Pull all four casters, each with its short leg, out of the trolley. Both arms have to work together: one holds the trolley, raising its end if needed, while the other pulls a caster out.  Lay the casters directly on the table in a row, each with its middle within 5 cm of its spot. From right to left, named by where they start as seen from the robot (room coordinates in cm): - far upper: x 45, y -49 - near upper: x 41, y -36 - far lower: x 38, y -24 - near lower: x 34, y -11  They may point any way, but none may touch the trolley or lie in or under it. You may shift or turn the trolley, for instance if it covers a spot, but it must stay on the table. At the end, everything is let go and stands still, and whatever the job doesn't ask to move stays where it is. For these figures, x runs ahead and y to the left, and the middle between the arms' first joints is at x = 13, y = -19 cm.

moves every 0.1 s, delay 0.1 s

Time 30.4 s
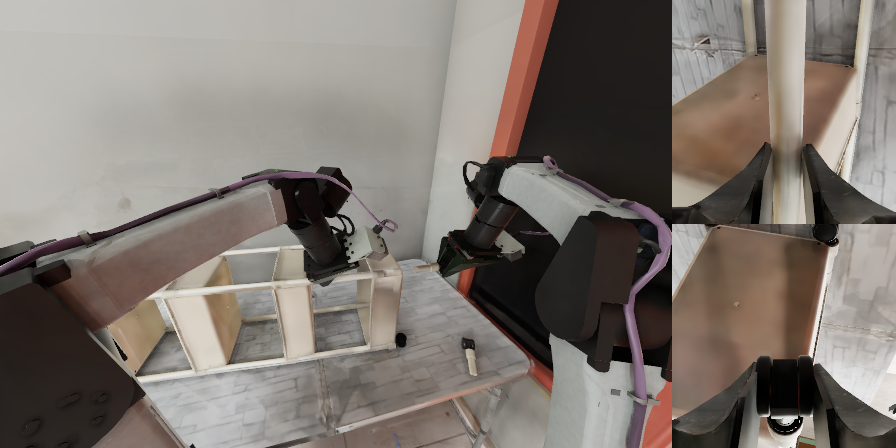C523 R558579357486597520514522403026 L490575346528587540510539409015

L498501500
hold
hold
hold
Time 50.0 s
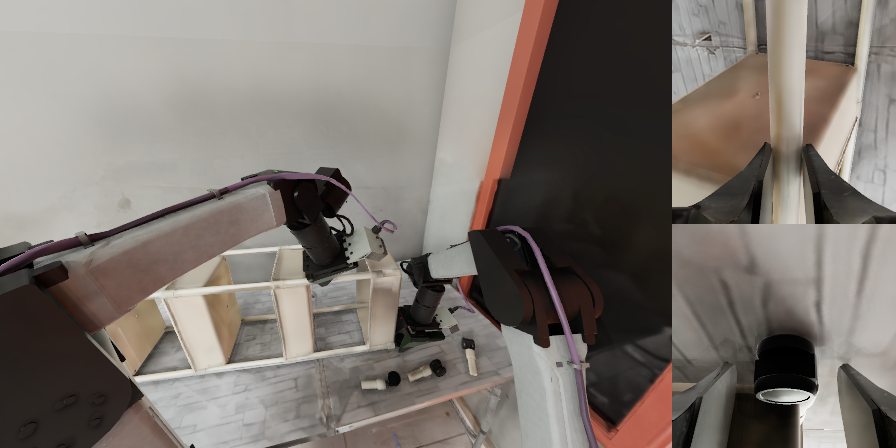C523 R535637356485599501515503401054 L490576347528587541511540409015

hold
hold
hold
hold
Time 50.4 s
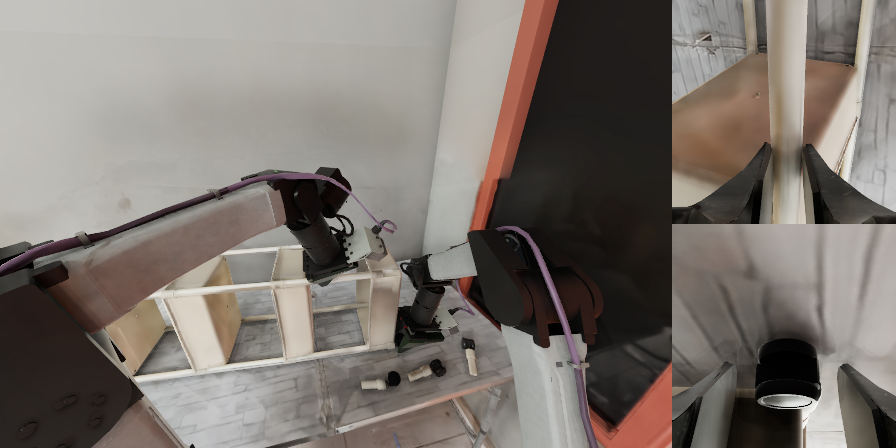C523 R535637356485599501513503401054 L490576347528587541511540409015

hold
R500500499500499500460
R500501499500499500460
R500500499500499500461
R500500501500500500473
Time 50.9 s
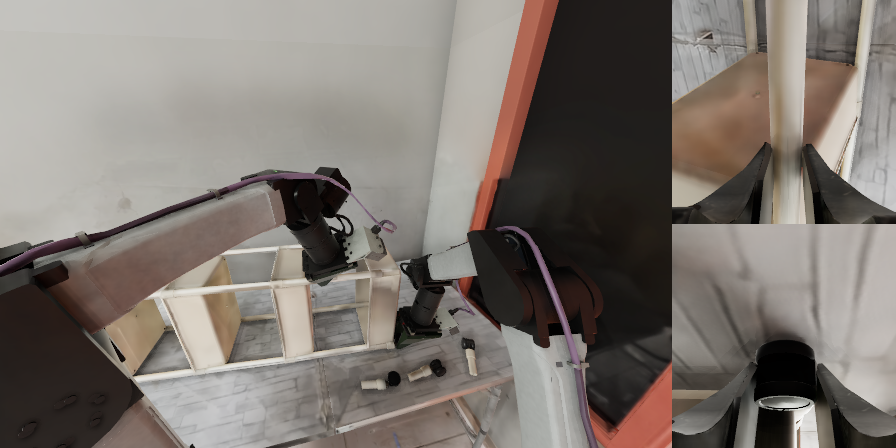C523 R535637355485599501514503401028 L490576347527587542511540409015

R500500501500500500473
R500500501500500500473
R505499501
R511497503
R521495504
R529493505
R541490507
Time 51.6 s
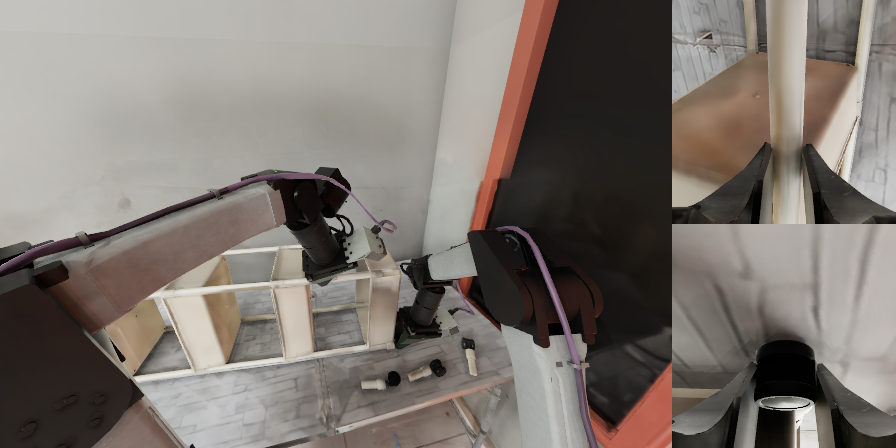C523 R535637355483599501515503401028 L490576347527587541511540409015

R552486509
R561479510501501495490
R564473513502502493490 L495501500
R546472509502499495490 L495499501
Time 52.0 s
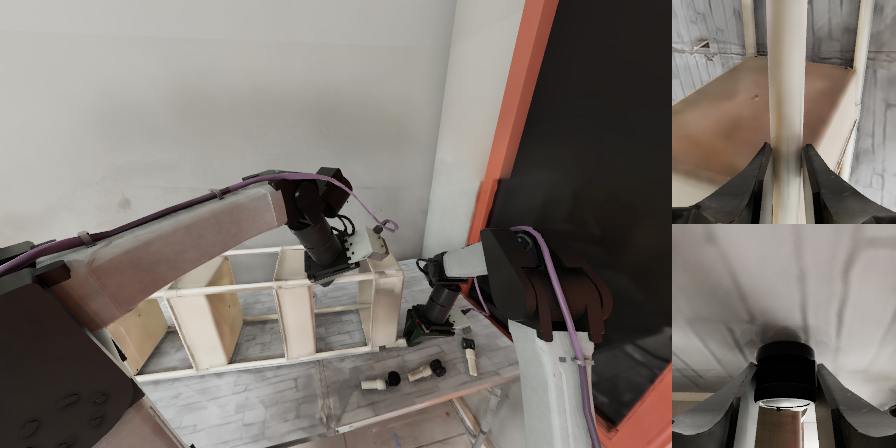C523 R549635357482598499513502401029 L491576346529587540510539408015

R529474507502498496490 L496498501
R517481502501497497490 L496498502
R512487496499498498490 L497498503
R510489495 L497498502
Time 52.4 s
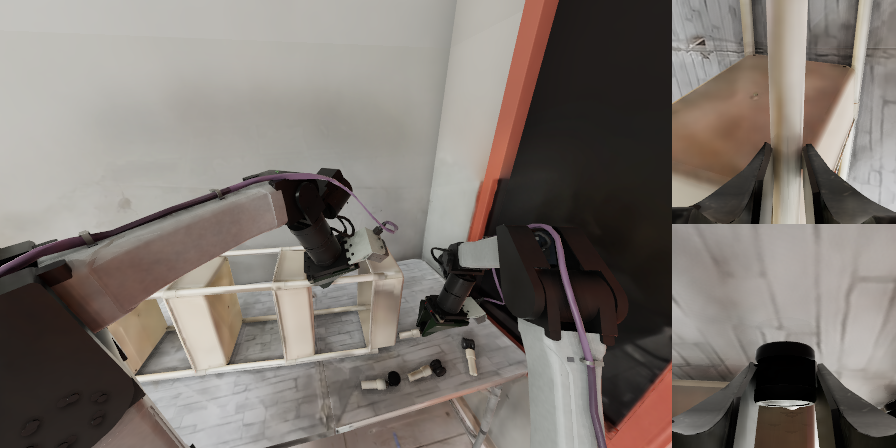C523 R553631360483598502513505401029 L491576346529587539510538408015

R510489497 L497498502
R510489498 L497498502
R510489498 L497498502
R509490499 L497498502
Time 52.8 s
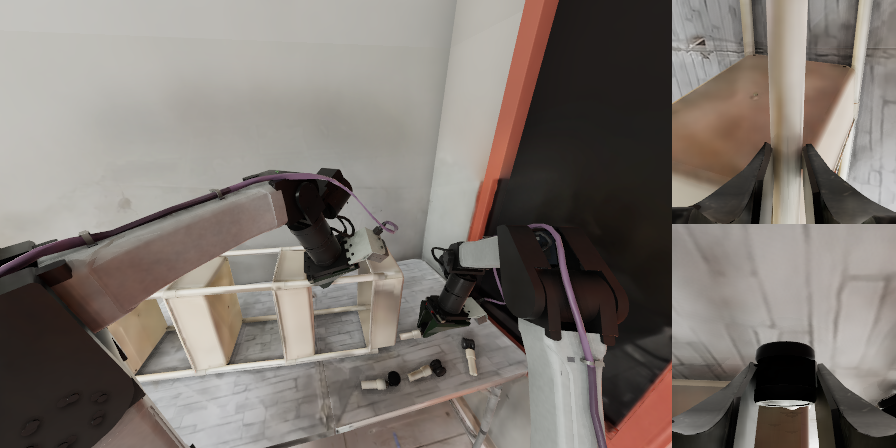C523 R554631359482598501514503401029 L491576346529587539510538408015

R506492500 L497498502
R503494500 L498498502
R502494501 L498498502
R501495501 L499498502
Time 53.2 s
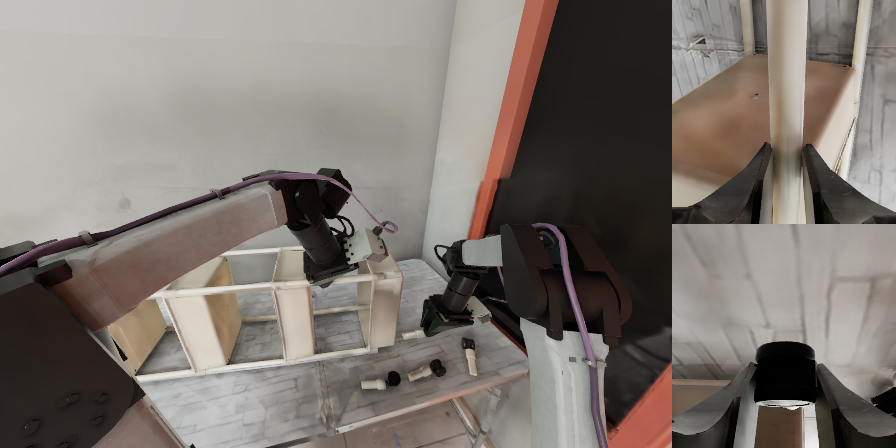C523 R556630358483599500514502401029 L490576346528587540510538408015

R501495502 L500498501
R500495502 L502498501
R500496502 L502498500
R500497502 L503498500
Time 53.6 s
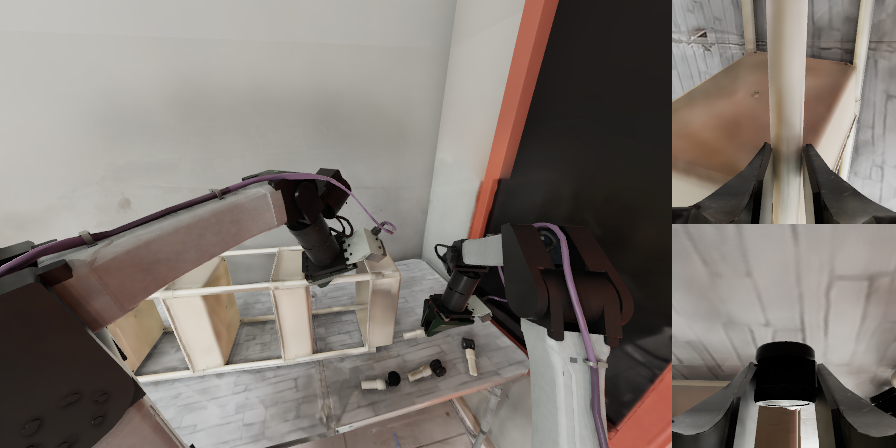C523 R556629358484599500514503401029 L489576346527588540511539408015

L503498500
L503498500
L503498500
R506491489502498500490 L502498500501501499531
R512481476505495500490 L502498500501501499531
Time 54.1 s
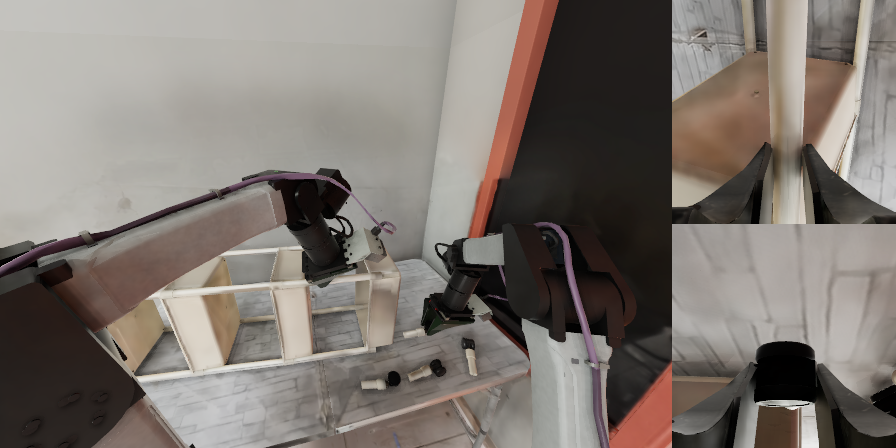C523 R556628358484599501514503401029 L489576346526588540511539408017

R505473457509493501490 L496489493500501499526
R495471443510492502490 L493482485498501498500
R467480442511492502490 L483476477497501498500
R447487450513494503490 L474470471497502498500
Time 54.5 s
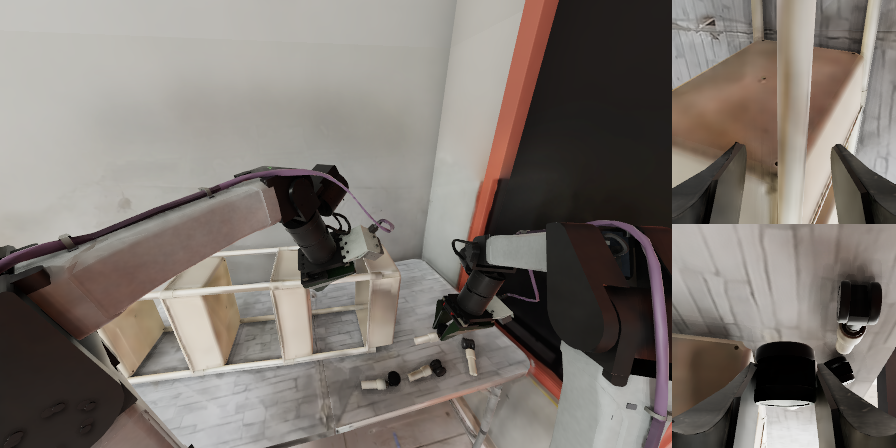C523 R558617344486599509518512402029 L487573345525587543512541410045

R428498459512497504490 L465475466496502499500
R419503467511500505490 L463483463495504499500
R418508476509504505490 L468494466494505499500
R420510482509507505490 L476501470493506498500
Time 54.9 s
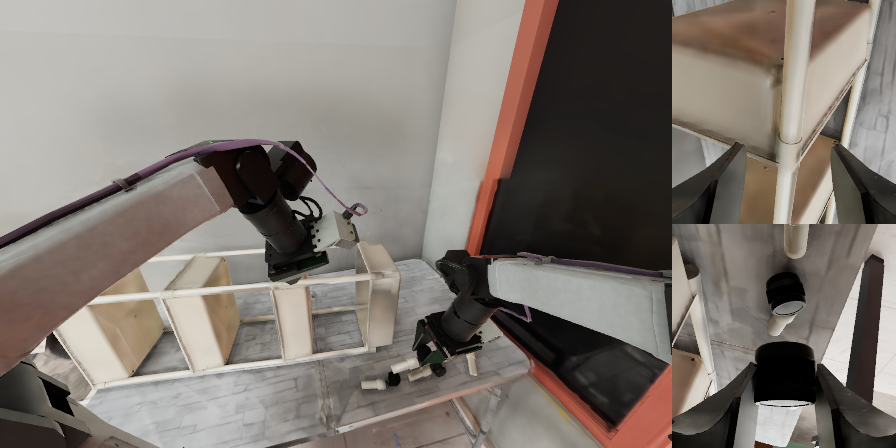C523 R535613326483597519529523407028 L473563339522585548516546412045

R420517491507508503490 L491509478491507498500
R420522498507507503490 L503513485490508498500
R424533509505506502490 L511514490490508497500
R428546515503504501490 L512513493491507497500
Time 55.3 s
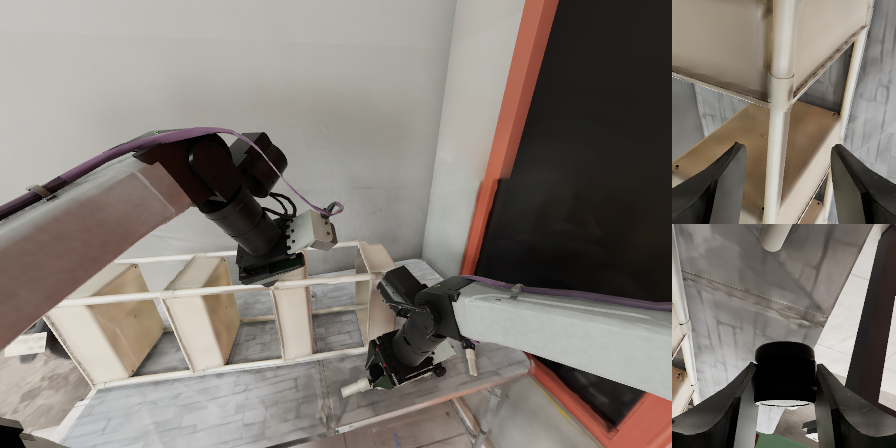C523 R509616318480595523534529411028 L466561334521585549515546413045

R446550519503504501490 L512513493491506497500
R456544522506504503490 L512513494492506497500
R470531521507504505490 L511512495492505497500
R479525517506503505490 L509509497494504497500
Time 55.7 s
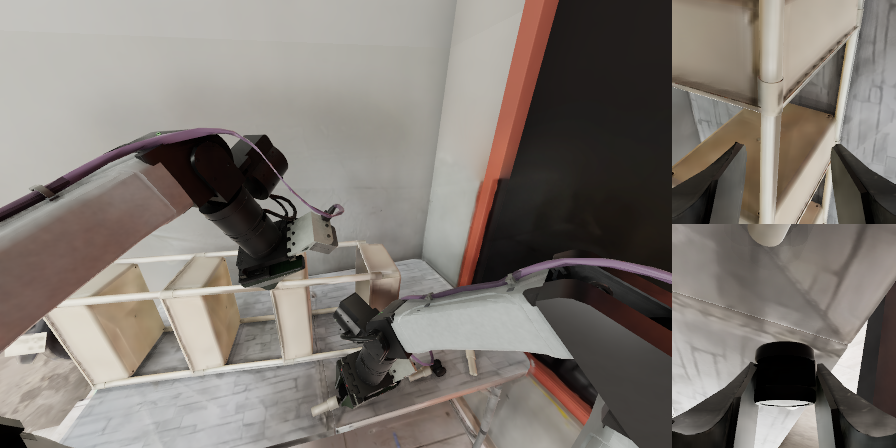C523 R495631320483596521536526410028 L466562333523586545513544411045

R487518511505503504490 L507505498496503497500
R492515506503502502490 L504502498
R496516501
R498517498
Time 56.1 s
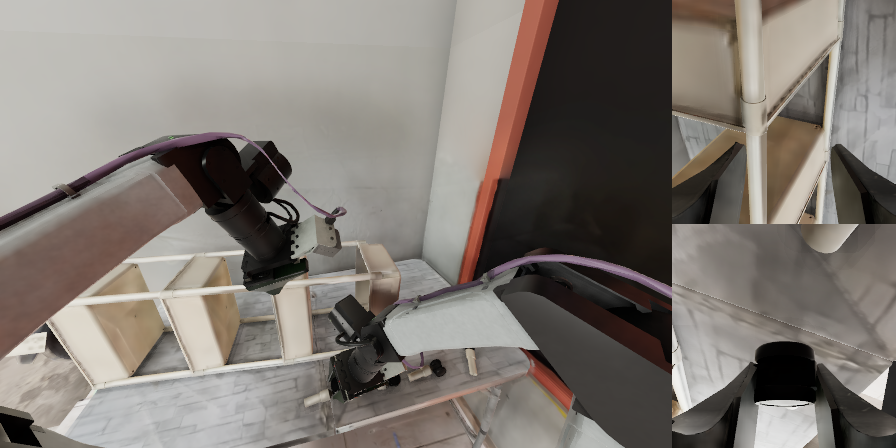C523 R491632324480594527533532411028 L469564332527588540511539409045

R498518497
R498518497 L498499501
R499515497
R499508500
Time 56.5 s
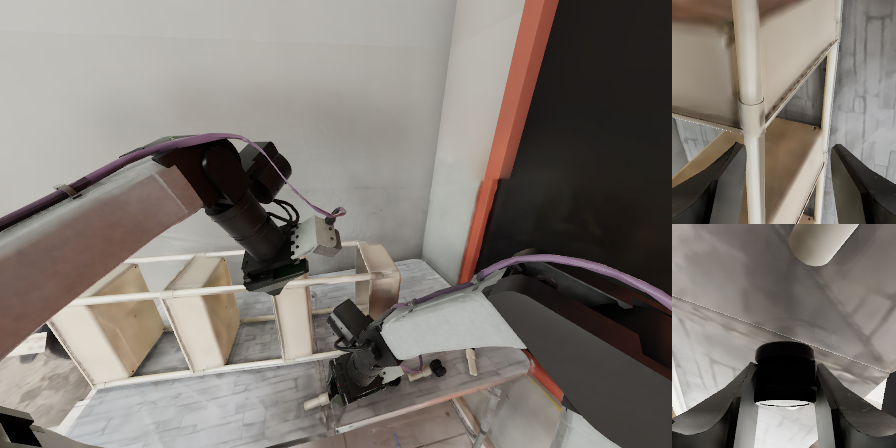C523 R491635323481595526533531411029 L469564332527588540511539408045

R499502501
R500502500
R501502499
R501502499
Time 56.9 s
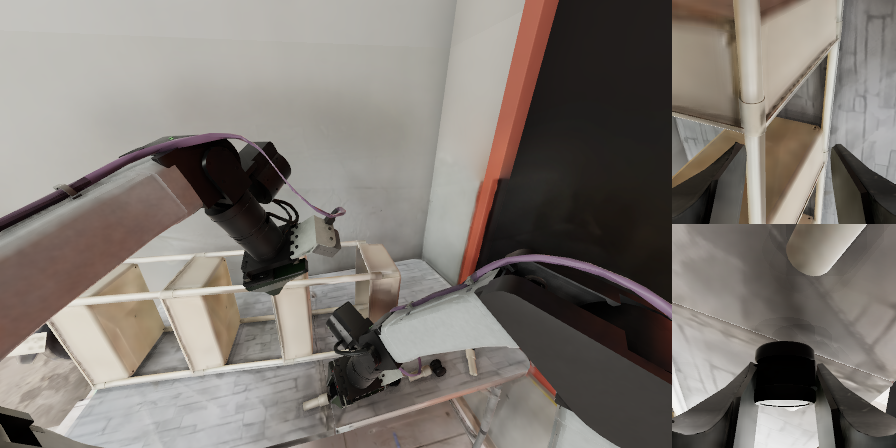C523 R490636324480594527532533411029 L468564332527588540511539408045

R502502498
R502502498
R502502498
R502502498
R502502498
R502501498
R502502498499500499523
R501501498499500499523
R501501498499500499520
hold
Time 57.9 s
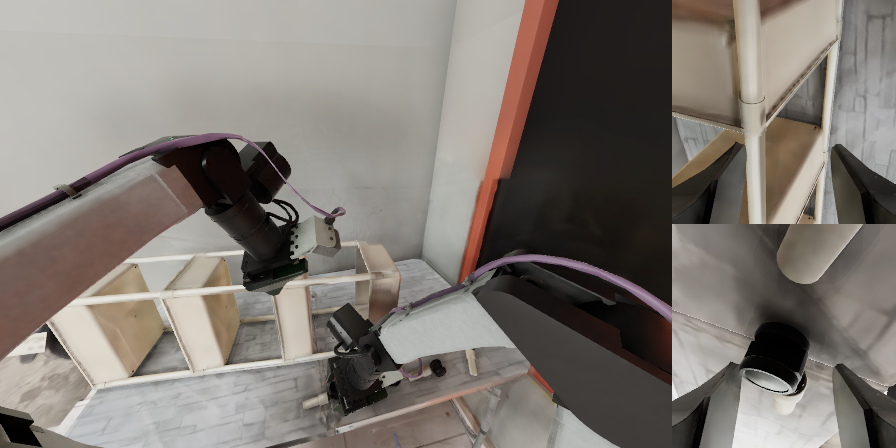C523 R491637323481594527532532411049 L468564332527588540511539408045

R499497501
R499497502
R499497502
R509481499
R519465495
R542449496
